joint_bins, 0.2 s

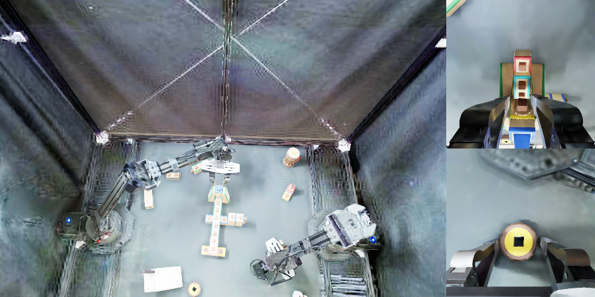R joints 24 11 37 -2 69 -2, -82 -273 15, 22 -43 -87, -89 -46 0, 60. L joints 30 38 -32 -17 95 -59, 173 14 112, -35 3 -94, -5 -100 -1, 25. Camera -220 6 1246, 44 0 -90, 3 -100 2

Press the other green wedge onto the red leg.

128 127 128 128 128 128 253 128 128 128 128 128 128 105
